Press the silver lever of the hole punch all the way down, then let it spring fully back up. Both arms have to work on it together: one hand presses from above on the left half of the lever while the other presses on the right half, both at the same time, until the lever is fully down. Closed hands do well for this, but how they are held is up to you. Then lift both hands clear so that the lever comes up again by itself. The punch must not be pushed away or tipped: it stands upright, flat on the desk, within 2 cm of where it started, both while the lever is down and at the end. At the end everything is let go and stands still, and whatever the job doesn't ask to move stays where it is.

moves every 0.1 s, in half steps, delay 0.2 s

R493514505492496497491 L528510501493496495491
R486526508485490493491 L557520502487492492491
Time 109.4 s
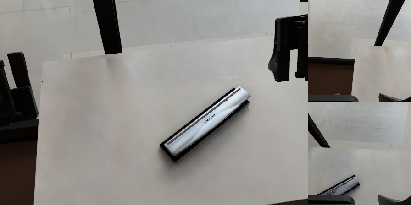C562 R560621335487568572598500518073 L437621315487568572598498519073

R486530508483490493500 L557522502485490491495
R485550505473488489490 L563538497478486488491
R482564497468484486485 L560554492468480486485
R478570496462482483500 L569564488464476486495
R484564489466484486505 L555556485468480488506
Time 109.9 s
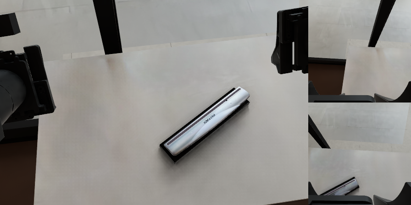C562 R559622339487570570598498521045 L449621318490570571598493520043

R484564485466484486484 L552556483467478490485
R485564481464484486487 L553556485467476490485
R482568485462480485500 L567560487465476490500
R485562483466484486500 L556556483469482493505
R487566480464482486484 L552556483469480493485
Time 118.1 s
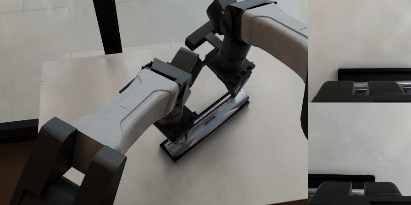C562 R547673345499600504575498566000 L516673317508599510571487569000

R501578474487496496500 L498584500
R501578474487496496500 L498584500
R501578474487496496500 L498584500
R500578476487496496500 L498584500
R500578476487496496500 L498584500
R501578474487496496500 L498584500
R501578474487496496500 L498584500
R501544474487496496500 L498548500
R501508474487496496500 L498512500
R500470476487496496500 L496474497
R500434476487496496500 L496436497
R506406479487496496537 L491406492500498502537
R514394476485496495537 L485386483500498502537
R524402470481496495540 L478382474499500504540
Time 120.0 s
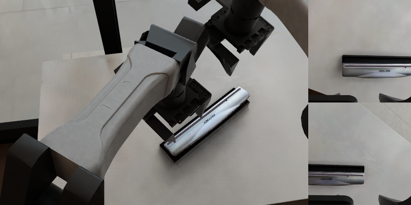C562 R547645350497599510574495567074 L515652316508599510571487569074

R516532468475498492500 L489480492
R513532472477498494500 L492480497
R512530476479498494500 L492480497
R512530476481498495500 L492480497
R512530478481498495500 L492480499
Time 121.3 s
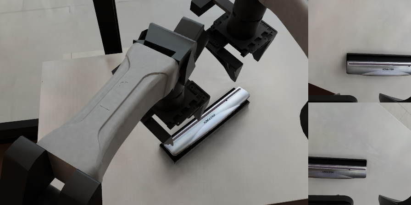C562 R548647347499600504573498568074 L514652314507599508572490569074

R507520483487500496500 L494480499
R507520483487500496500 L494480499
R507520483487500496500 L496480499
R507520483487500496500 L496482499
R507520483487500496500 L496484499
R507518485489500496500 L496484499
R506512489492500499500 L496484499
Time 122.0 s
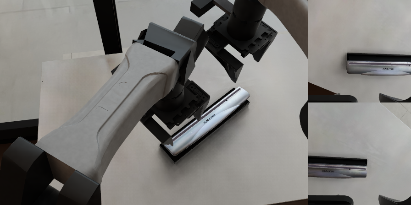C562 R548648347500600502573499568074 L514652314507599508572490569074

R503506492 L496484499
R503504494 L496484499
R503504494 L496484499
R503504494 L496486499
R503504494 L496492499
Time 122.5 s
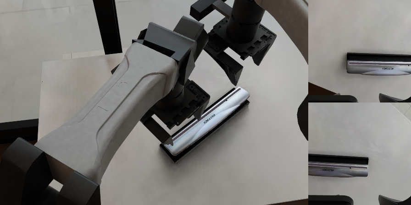C562 R549649346501600500573500568074 L514650314507599509572489569074

R503504494 L496500499
R501504494 L496506499
R501504494 L498506500
R499502496 L498506500
L498506500
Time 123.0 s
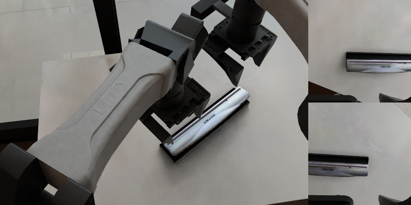C562 R549649345501600499573500568074 L514649314508599510571487569074

L498506500
L498506500
L498506500
R498496500 L498506500
R498496502 L498506500
R498496502 L498506500
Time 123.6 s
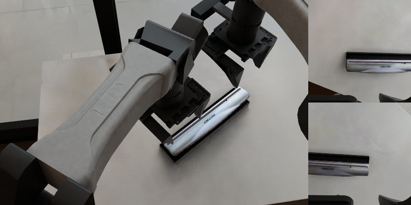C562 R549650345501600498573501568074 L514649314508599510572487569074

R498496502 L498506500
R498496502 L498506500
R498496502 L498504500
R498496502 L498506500
R498496502 L498506500
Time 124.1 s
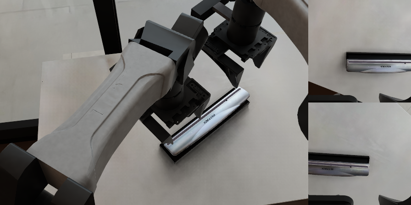C562 R549650345501600498573501568074 L514649314508599510572487568074

R498496502 L498504500
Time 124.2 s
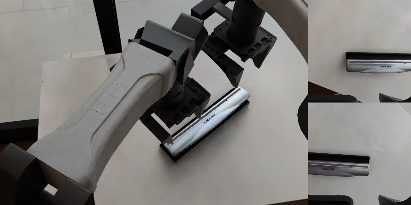C562 R549650345501600498573501568074 L514649314508599510572487568074

done
